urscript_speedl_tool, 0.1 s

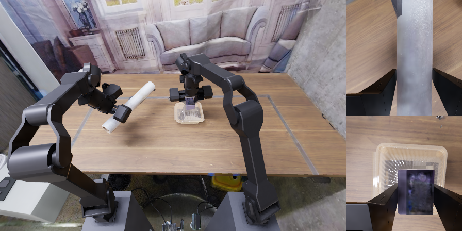R 66 519 587, -1 97 25, 100 -1 8, 36. L -241 483 479, 23 90 37, 86 0 -52, 42. Camera 631, -2 72 69, 100 2 0

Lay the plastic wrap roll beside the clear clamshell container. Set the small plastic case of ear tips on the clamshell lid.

speedl(in_tool([-0.001, 0.003, 0.001, 0.00, 0.00, 0.00]), a=5) # right
rq_move(84) # right
speedl(in_tool([0.000, 0.000, 0.000, 0.00, 0.00, 0.00]), a=5) # left
rq_move(255) # left
